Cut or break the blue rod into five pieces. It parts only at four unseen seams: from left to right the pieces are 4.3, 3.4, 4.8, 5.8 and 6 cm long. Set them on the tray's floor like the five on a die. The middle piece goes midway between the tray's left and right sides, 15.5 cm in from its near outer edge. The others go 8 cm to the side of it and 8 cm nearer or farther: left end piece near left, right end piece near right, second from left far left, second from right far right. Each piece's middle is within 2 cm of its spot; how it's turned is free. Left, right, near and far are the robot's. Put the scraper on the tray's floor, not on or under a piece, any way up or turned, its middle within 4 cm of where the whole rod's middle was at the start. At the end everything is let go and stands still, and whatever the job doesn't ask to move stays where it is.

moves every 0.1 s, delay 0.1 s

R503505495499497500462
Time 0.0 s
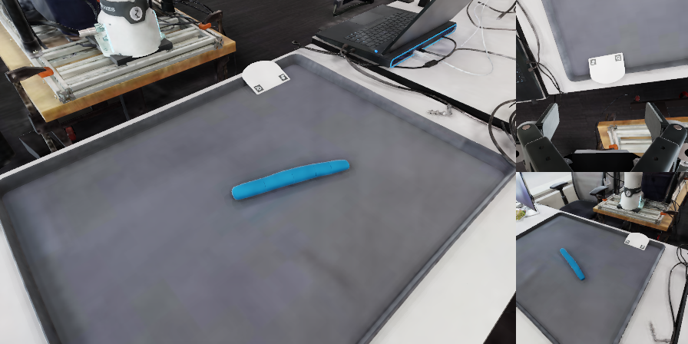C546 R502532430514597519413521455087e403447495

R506509491499494500462
R511519481498488500465
R516527472497484500475
R515524474497486500484
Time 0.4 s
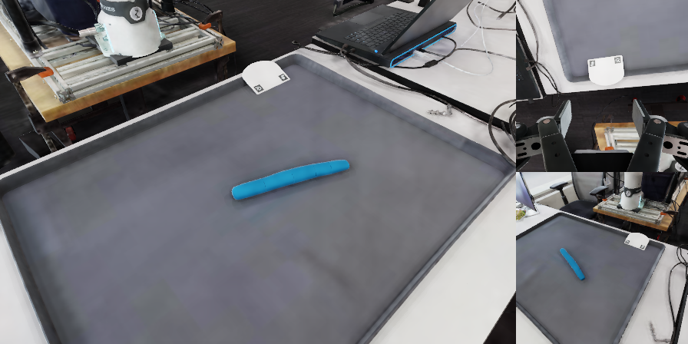C546 R503535428513597519416521450061e405447493

R518525471497484500493
R521525468497482500500
R522523467496482500500
R524526465496481500500
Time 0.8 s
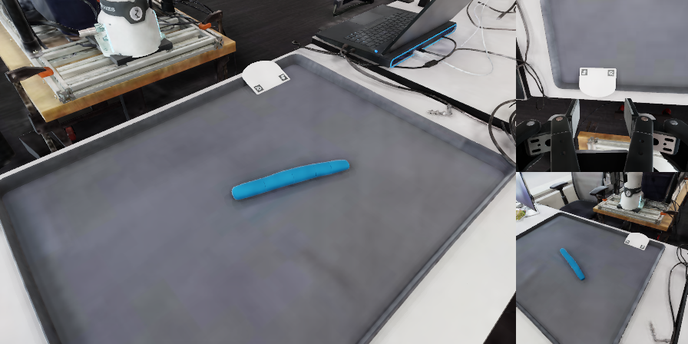C546 R506543421511598518424520438049e412445486

R525528463496479500500
R524527465497480500500
R524528463496480500500
R525529462496480500500
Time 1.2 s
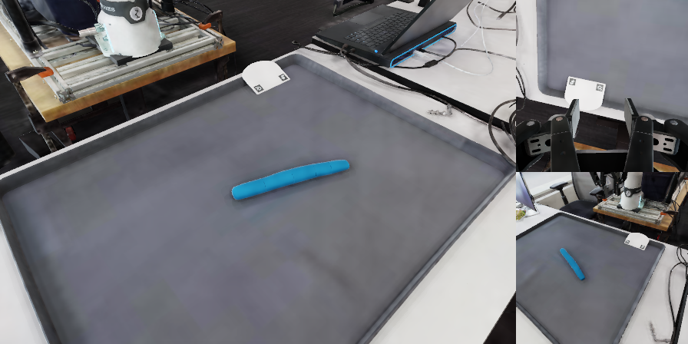C546 R510551414508598516435518426049e420445478

R524527464496481500500
R525528463496480500500
R526529462496479500500
R524527463496480500500
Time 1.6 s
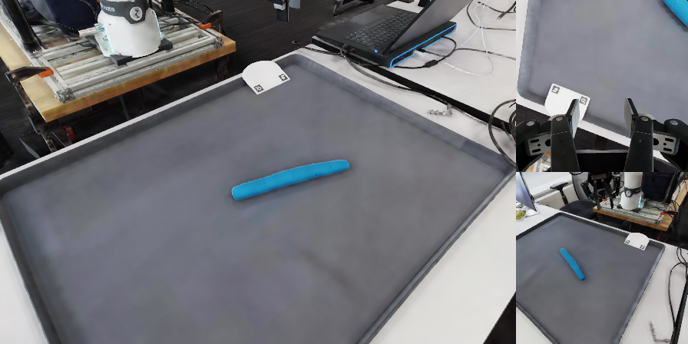C546 R516560405505599514452515413049e430447468

R525528462496480500500
R525529461495480500500
R524527463495481500500
R525529462495480500500
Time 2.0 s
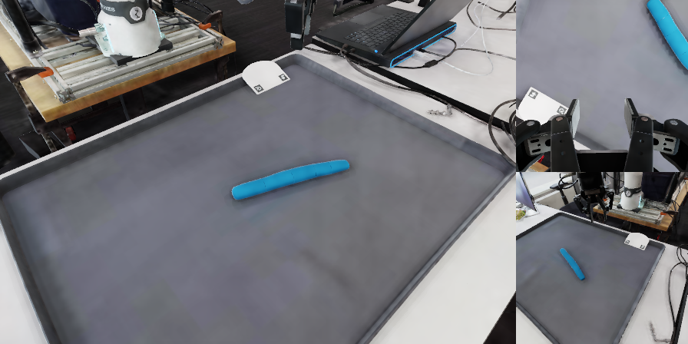C546 R521569396503599512469512406049e438451460

R525530461496479500500
R524528462496480500500
R524529460496480500500
R525530458495480499500
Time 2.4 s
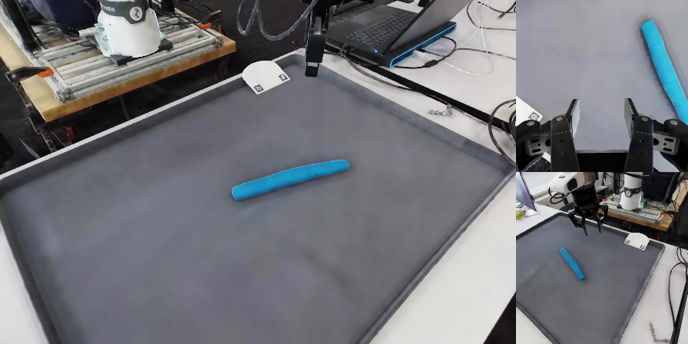C546 R526578388501600509488509401049e446457452

R524528460495481499500
R524529459495481499500
R524530459496480499500
R524529461496481499500
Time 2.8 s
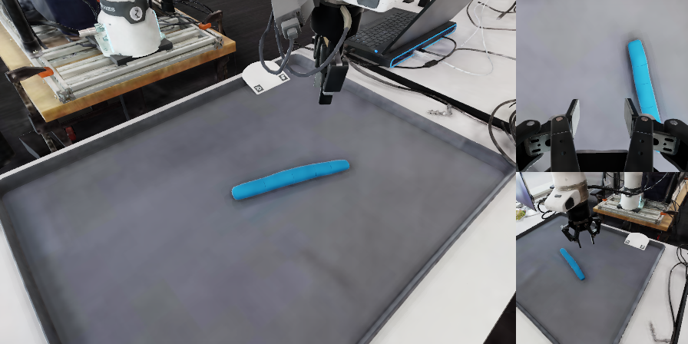C546 R531587379500600505506505400049e453463445

R522532465496483499500
R520532470497486499500
R518530475497489499500
R516526478497491499500
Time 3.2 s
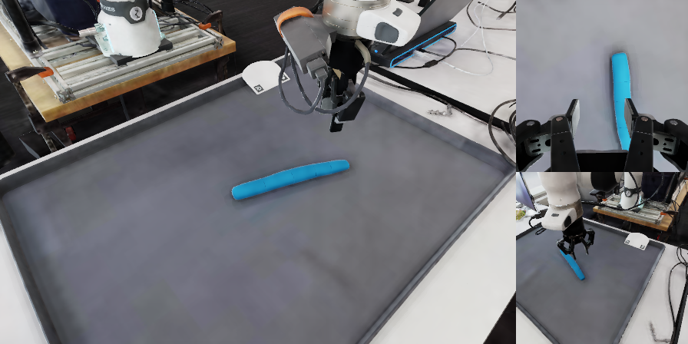C546 R535596372499600503521503402049e458471439

R514521482498493499500
R511517486498495499500
R510513488498496499500
R508510489498496499500
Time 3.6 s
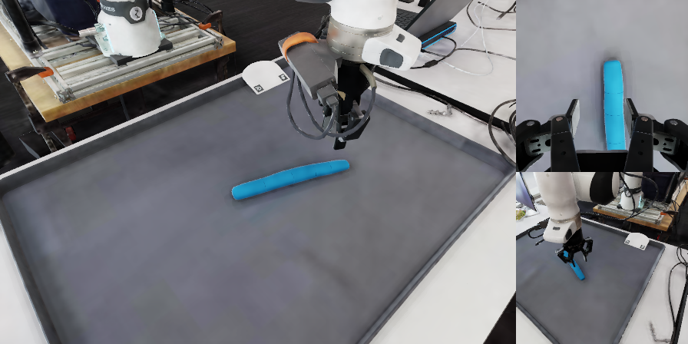C546 R537604369499600502526502403049e461476435

R508509490499497499500
R508508490499497498500
R508508490499497498500
R507507490499497498500
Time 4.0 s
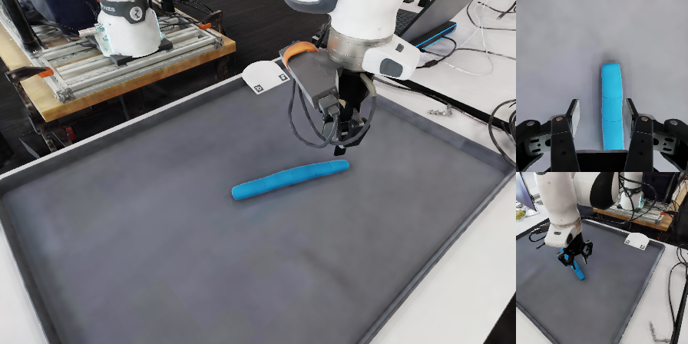C546 R537607369499600502527502404049e462478434

R507505491499498499500
R507502491
R507500491
R506499492
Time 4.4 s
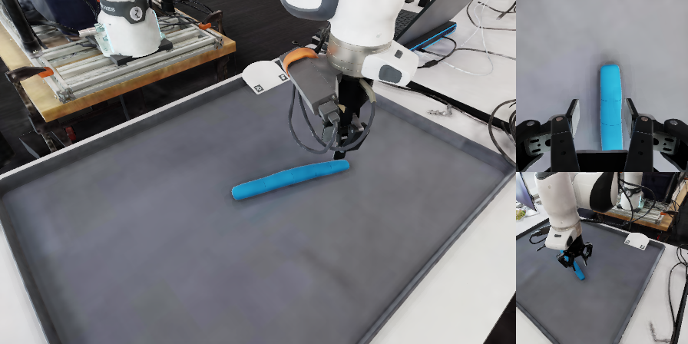C546 R537608368499600502527502404049e463479434

R506499492
R506499493
R505500494
R503500495
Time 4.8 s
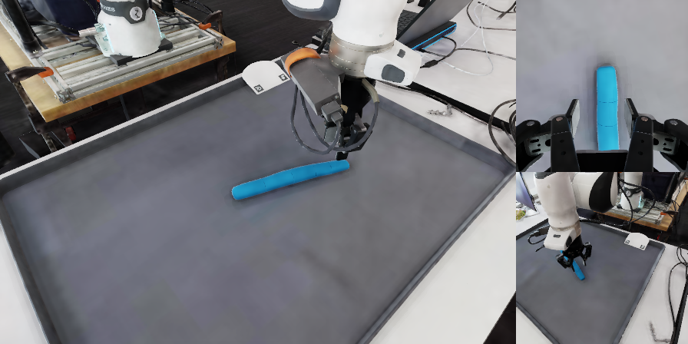C546 R538608367499600501528501404049e463480433

R501501497
hold
hold
hold
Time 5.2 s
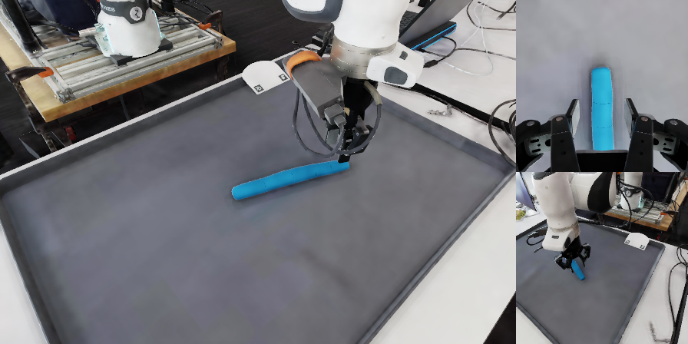C546 R539608366500600501529501404049e463481432

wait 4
R501506501
R503512501
R505518501
R506520500
R507519499
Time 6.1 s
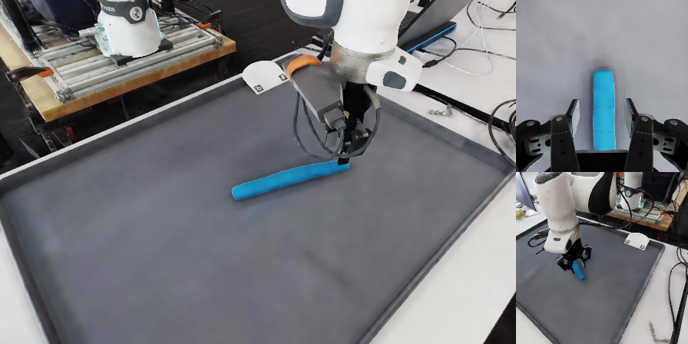C546 R539611367499600501529501404049e464482432

R507515499
R507512499
R507510499
R506510499
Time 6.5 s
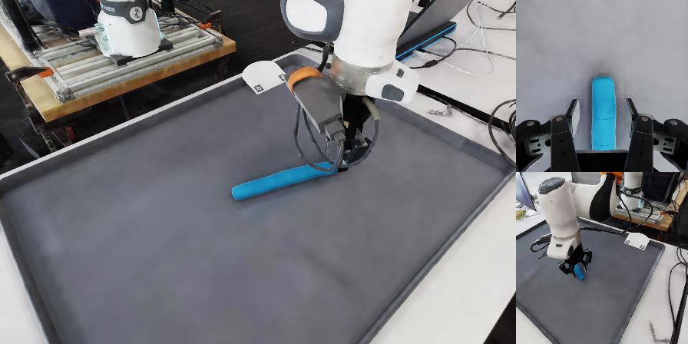C546 R540616367499600502529502404049e465485431

R506510499
R506510499
R505507499
R505505499
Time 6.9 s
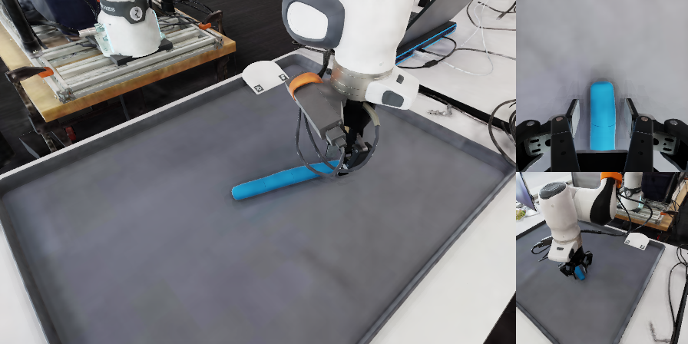C546 R540618367499600502530502404049e466487430

R504503499
R504501499
R503501499
R503501500
R502501500
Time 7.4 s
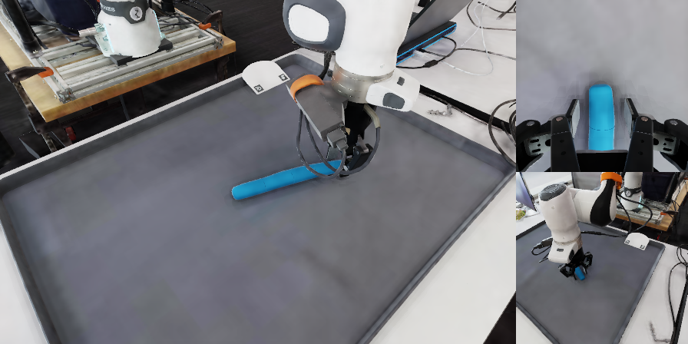C546 R541618367500600502530502405049e466488430

R501502499
R500501499
R499501498
hold
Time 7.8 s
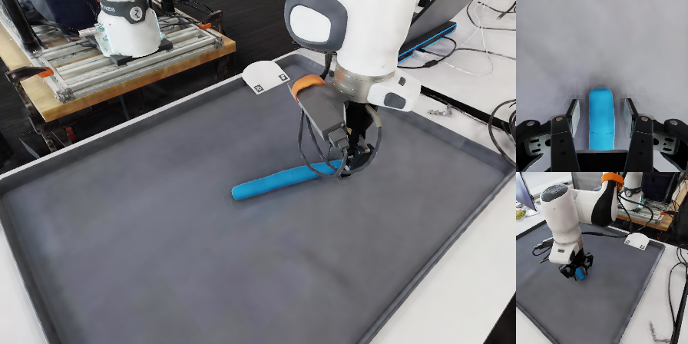C546 R542619367500600501529501404049e467488430

hold
hold
hold
hold
R500499501500500500460
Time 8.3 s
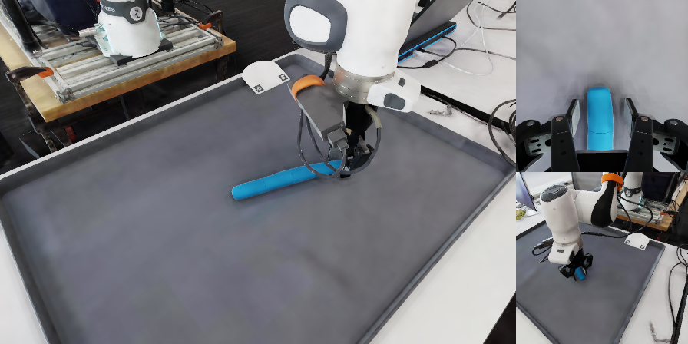C546 R542619366499600501529501404049e467488430

R500499501500500500460
R500499500500500500460
R500499500500500500463
R500499500500500500471
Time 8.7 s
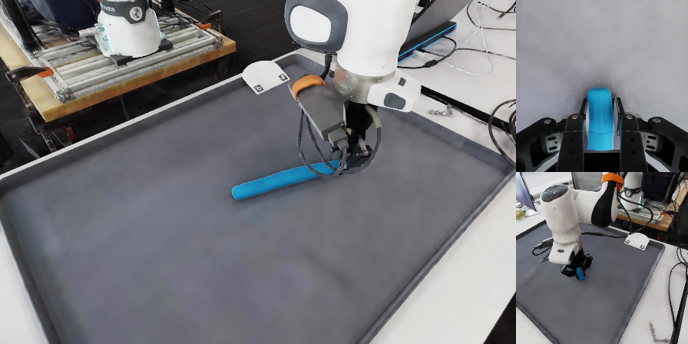C546 R542619366499600501529501404023e467488430

R500499500500500500481
R500499500500500500483
R500499500500500500483
R500499500500500500483
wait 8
R499497500496500497490
R500495500493500495490
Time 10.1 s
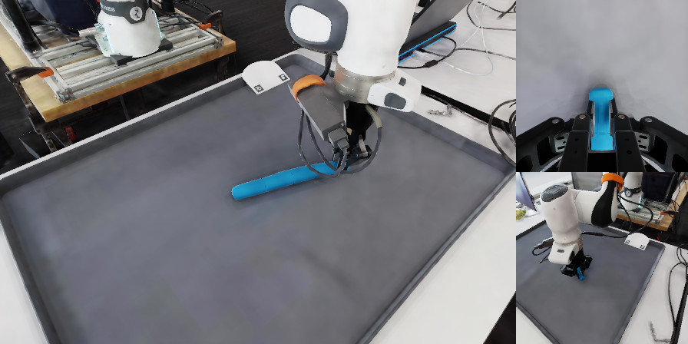C546 R542619366500600500529500404016e467488430

R498494501488500493490
R495492505484501492490
R493491507480501491490
R492490509478501491490
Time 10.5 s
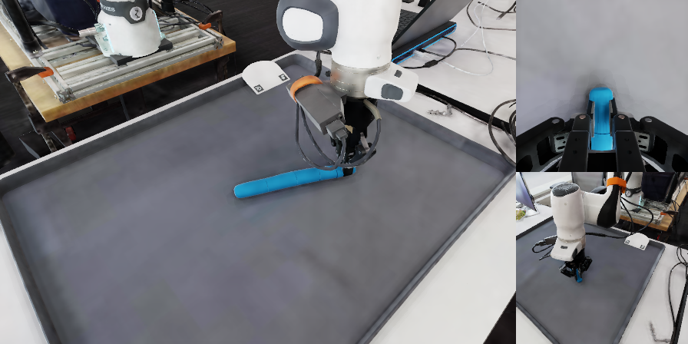C546 R544618363507599487527485405016e468486433

R490490510480503490490
R490491511482504488490
R490492510491508485490
R489494509498512483490
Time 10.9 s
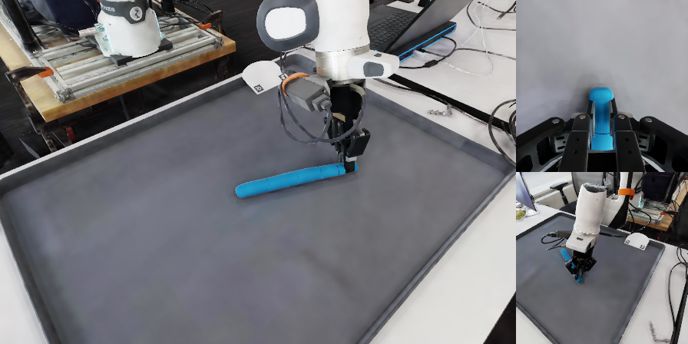C546 R545617364517592465522462410016e472483442

R489496505504514482490
R489495502506515481490
R489497503507513484490
R488498504506512486490
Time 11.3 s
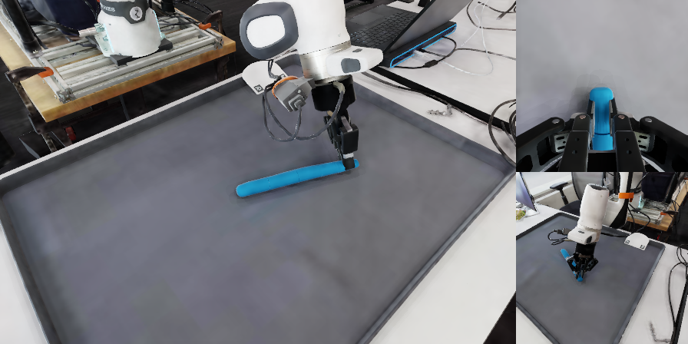C546 R545616364529588462505459409016e473483442

R489498506505508491490
R490498506503505495490
R497491508504502499490
R502485509504501501490
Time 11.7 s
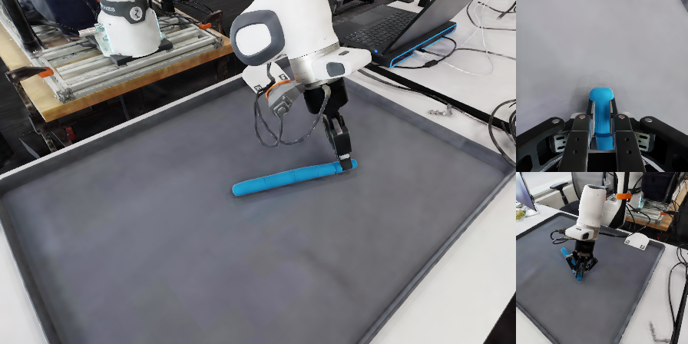C546 R545616364535586463496462408016e470483439

R505478509505499503490
R506475509506498505490
R503480506505498504490
R498487502503497503490
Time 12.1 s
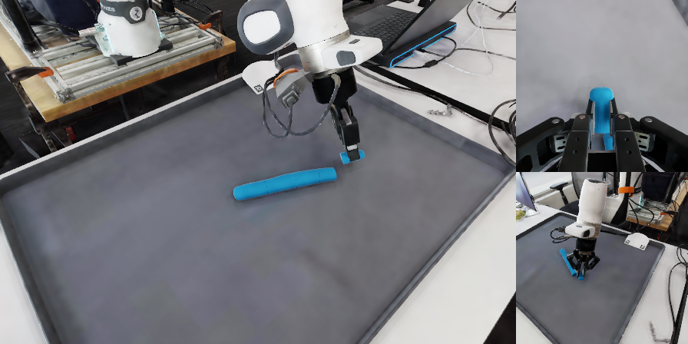C546 R548611367534588466496465406016e468480440

R494496501502498503490
R492502501502498503490
R492503502501498503490
R493502502501498502490
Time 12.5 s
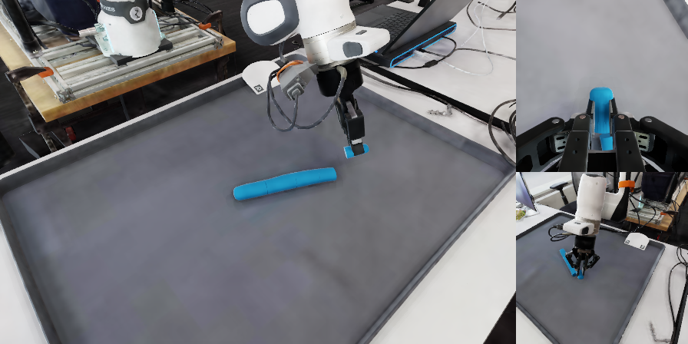C546 R549608367533588467497466406016e466478440

R494501501
R495500501
R496499502
R498499502
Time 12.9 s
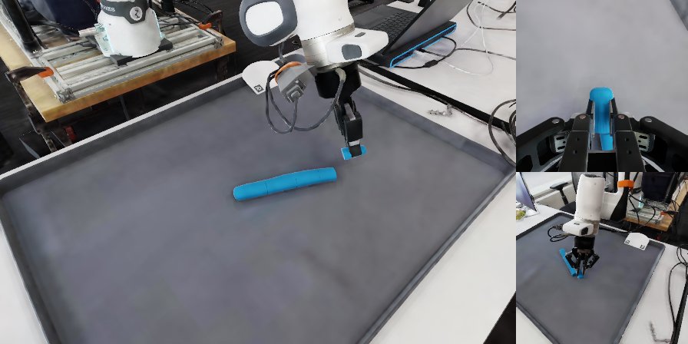C546 R548609367533589468499466406016e466478439

R499498503
R499499503
R498499502
hold
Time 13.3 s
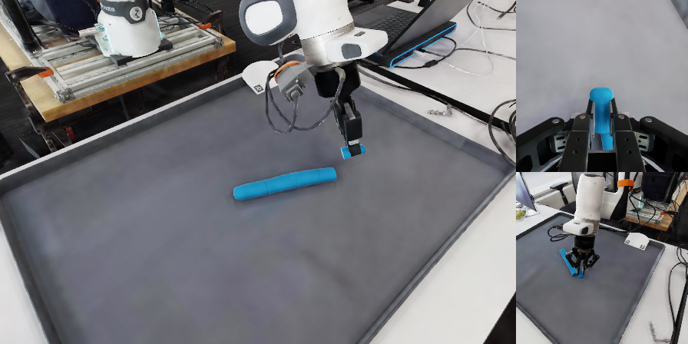C546 R548609367532589468499467406016e465477439

hold
hold
hold
hold
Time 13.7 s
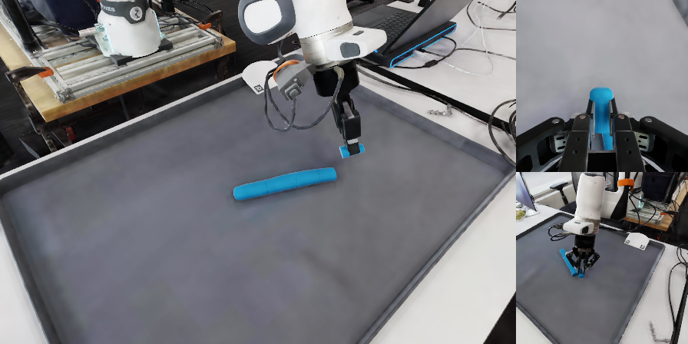C546 R547609367532589468499467406016e465477439

R492500505499498503490
R483500511498496507490
R471499519497494511490
R464497526496492514490
R463495527496492514490
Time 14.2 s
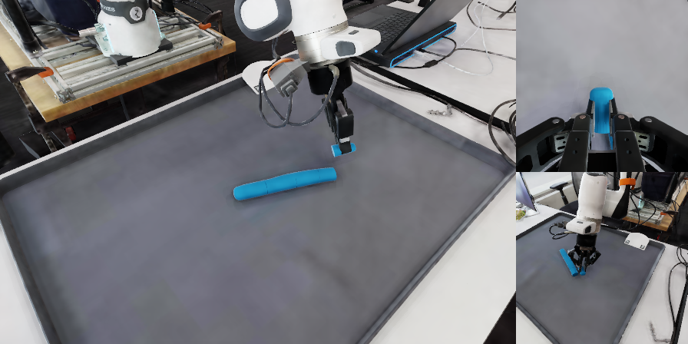C546 R542610370528591468504466406016e465475442

R460494529496491514490
R459494529497492513490
R457494529497492513490
R468494521498494509490
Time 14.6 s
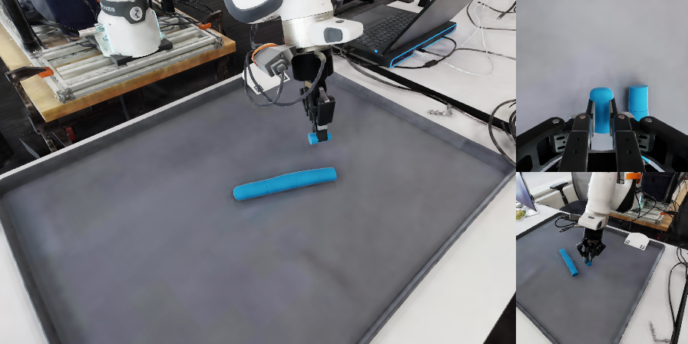C546 R531609378517593467517464408016e465469451

R468495522501496507490
R466495523503497506490
R461495525504497506490
R470494519503497505490
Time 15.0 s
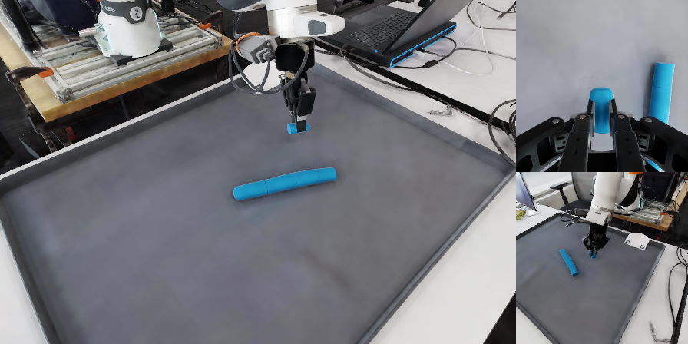C546 R521609386511595469524467408016e462464455

R469494520505497503490
R467494521506498503490
R462495524508498502490
R471494518506499501490
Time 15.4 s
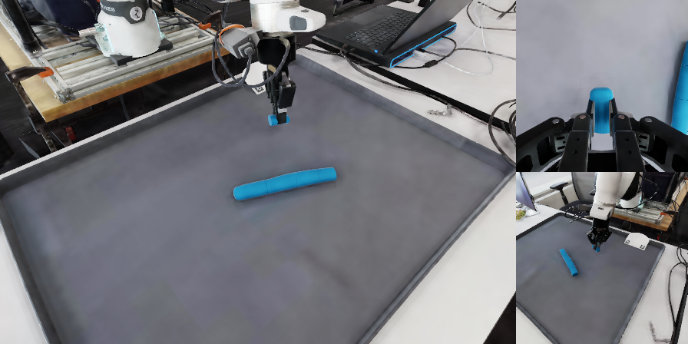C546 R511609393507597475527474407016e456460456

R471494520507499501490
R469494522508500501490
R466495526509500502490
R473495519507500501490
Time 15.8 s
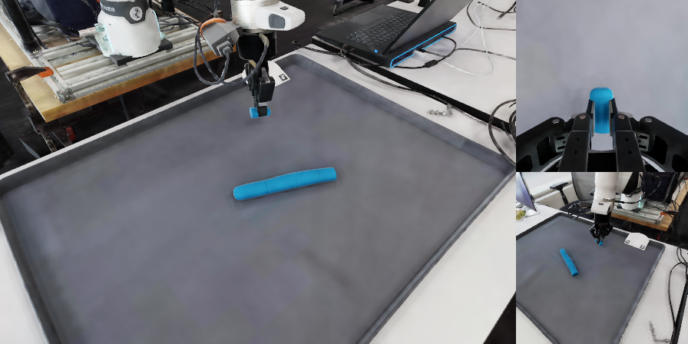C546 R502609400505598483528482406016e448456456

R472494520507499501490
R470494522508499501490
R466495524509500501490
R473494518506500501490
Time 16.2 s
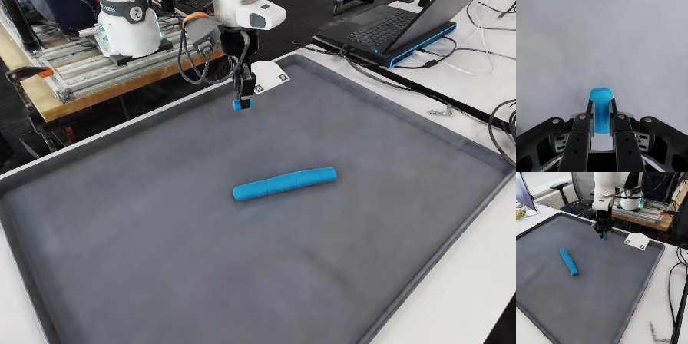C546 R492609407503600492528491404016e442453457

R477500514505500501490
R482506512504500500490
R485510510504500500490
R488511507503500500490
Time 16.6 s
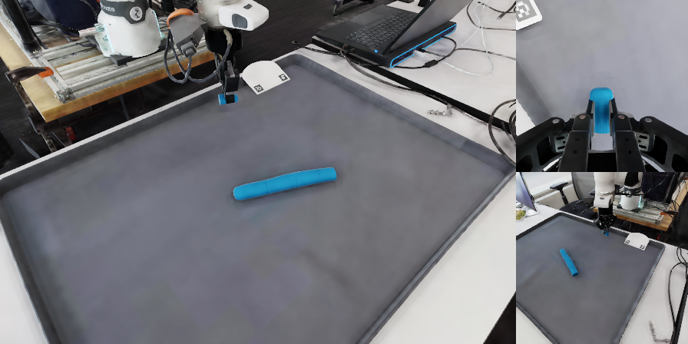C546 R484610413501600498528498404016e438451458

R494508502
R499510498
R503511495
R505513494
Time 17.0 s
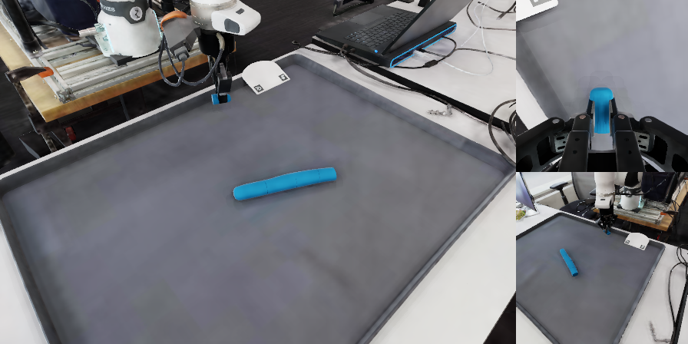C546 R480612416500600501529501404016e438451458

R506515493
R506516492
R506516492
R507515491
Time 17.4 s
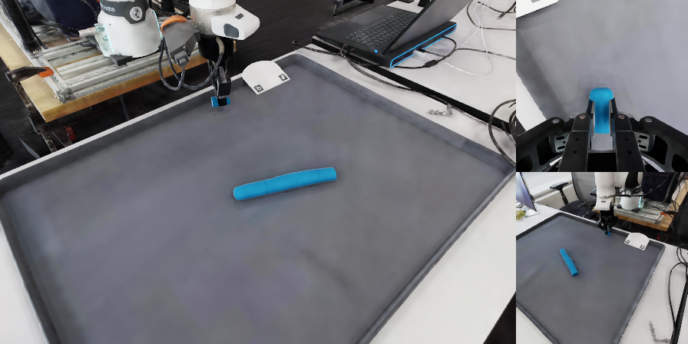C546 R479615417500600502529501404016e439452456

R508512491
R508509490
R509506490
R509505489
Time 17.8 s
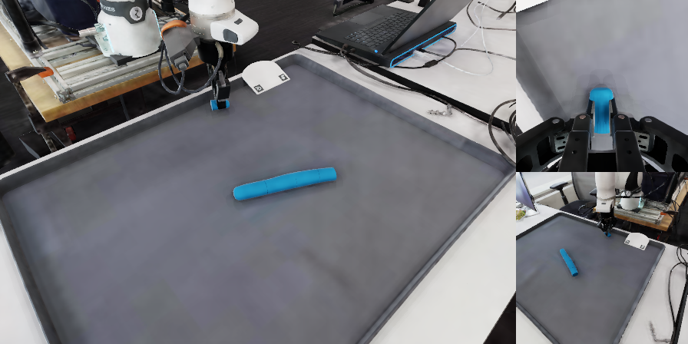C546 R479617417500600502529502404016e441454454

R510504489
R510504489
R508505491
R506505494
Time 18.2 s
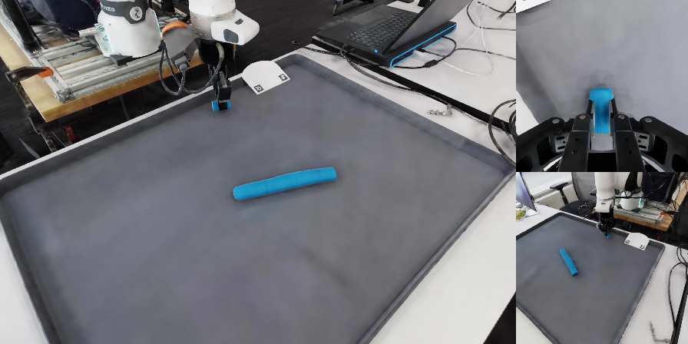C546 R480617416501600501529500404016e442454454

R503504497
R502502499
hold
hold
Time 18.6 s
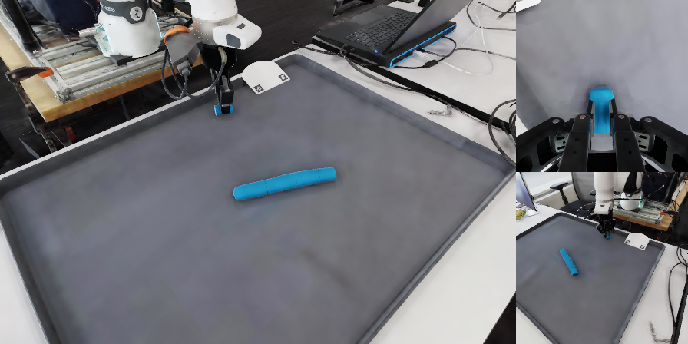C546 R481619415502600500528500404016e443455452

R499498500
R499498500
R499498500
R499498501
R499498501
R499498501
R499498501
R499498501
R499498501
R499498501
R499498501
R498499501
R498499502
R498500502
R498500501
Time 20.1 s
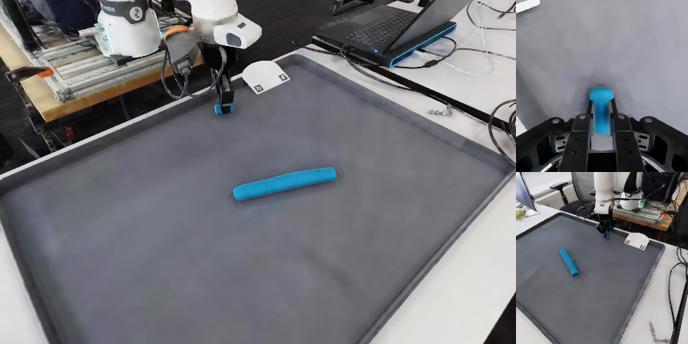C546 R482618414502600500528499404016e443455452

hold
hold
hold
hold
R500499500501500500540
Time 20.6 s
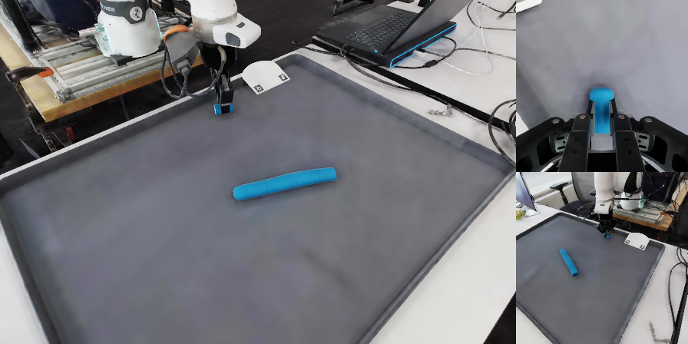C546 R481618415502600500528500404016e443455452

R500499500501500500540
R500488500501500500540
R500477501501500501540
R510466492500500501540
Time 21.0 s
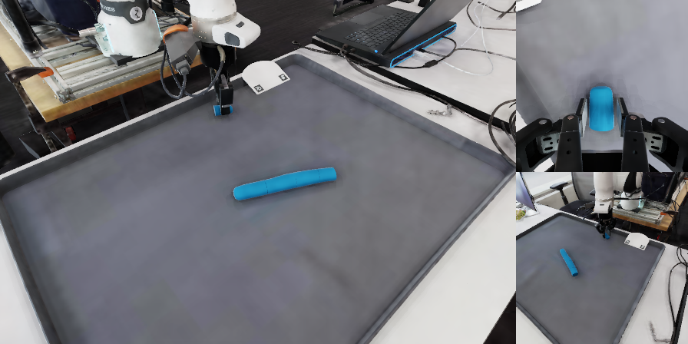C546 R481617414502600501528500404038e441454453

R518459484500501500540
R527468474500501500536
R533480468500502501527
R536494465500502501519
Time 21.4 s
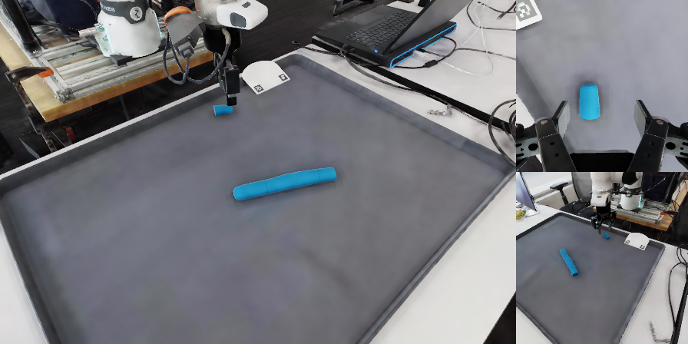C546 R486607410503600500528500404073e436451459

R537504463500503502510
R538510461501503503500
R538513461501503503500
R539514459501503503500
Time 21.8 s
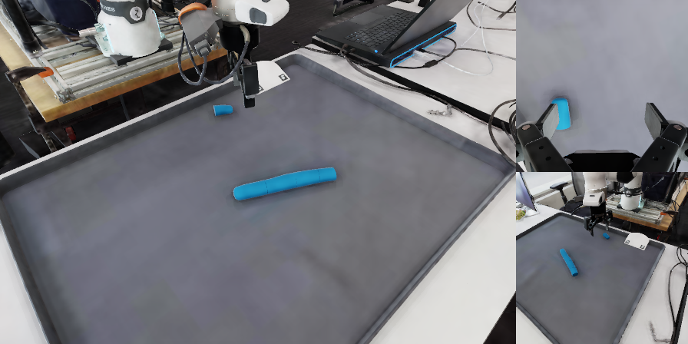C546 R495603401504600500527499404087e439452456

R539514458500503504500
R538514458500503504500
R539514458500503504500
R540514458500503504500
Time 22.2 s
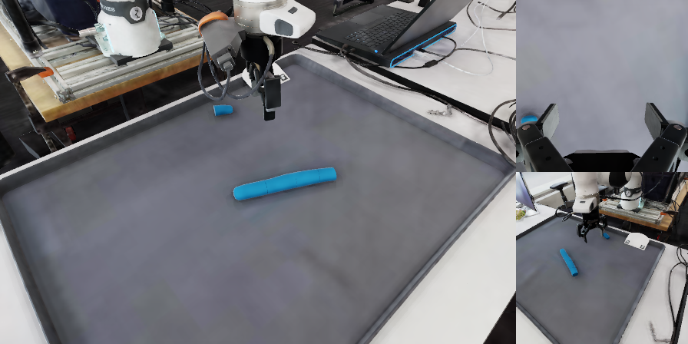C546 R505603391504600501526500403087e444457450

R539514458500503504500
R540515458499503504500
R540515457499503504500
R539515458499503504500
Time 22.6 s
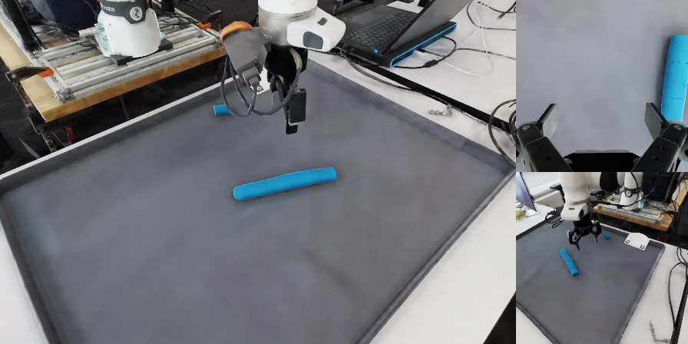C546 R515603381504600501524500403087e450463444

R539516457499503504500
R539516456499503504500
R538517457498503504500
R528517467498503505500
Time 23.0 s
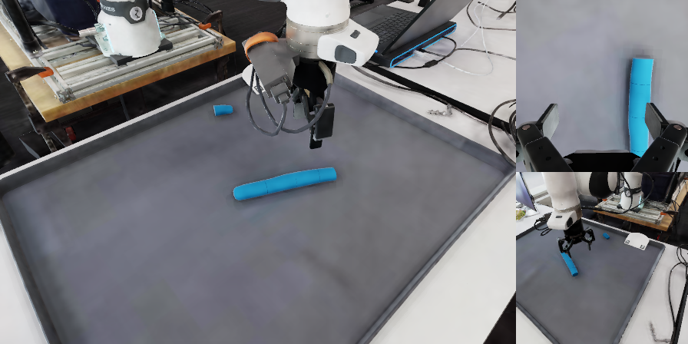C546 R526603370504600502523501403087e455469438

R523525473498503505500
R518530478498502505500
R515532480498502504500
R513531482498502504500
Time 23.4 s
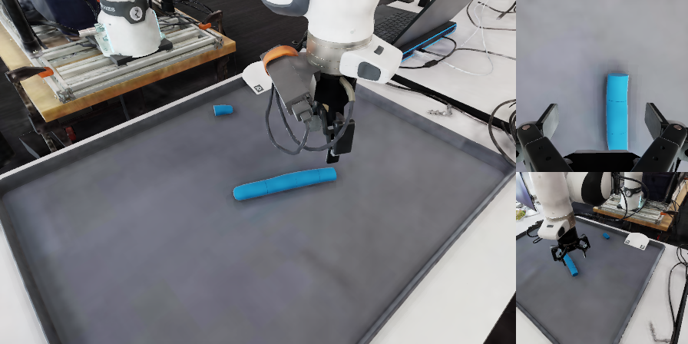C546 R531606365504600502522501402087e459476434

R509529485498502504500
R507526488498502504500
R504524490498502504500
R503522492498502504500
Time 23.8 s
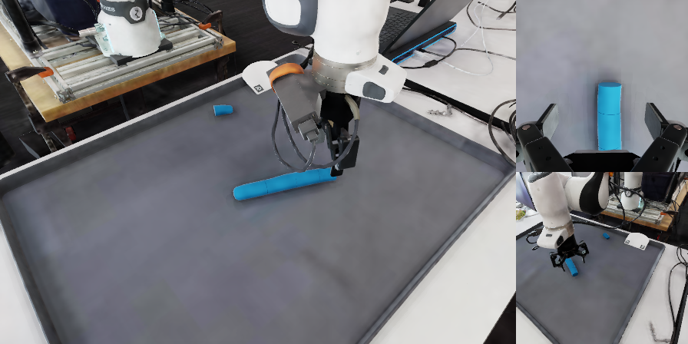C546 R534612362503600502522502402087e462481431

R503522492497502504500
R503522492497502504500
R503520492497502504500
R503518492497501503500
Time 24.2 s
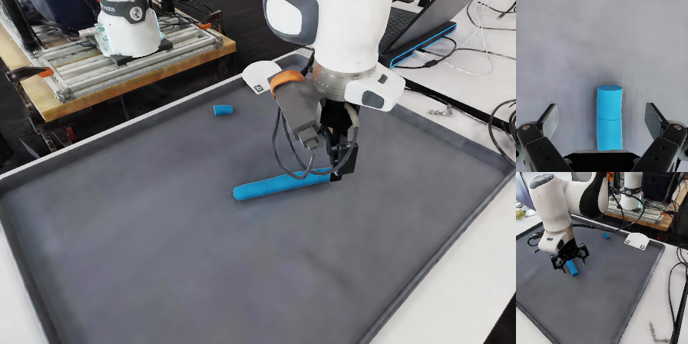C546 R534615362503600503521502402087e463483430

R503515492497501503500
R503513492497501503500
R503512492496501503500
R503512492497501503500
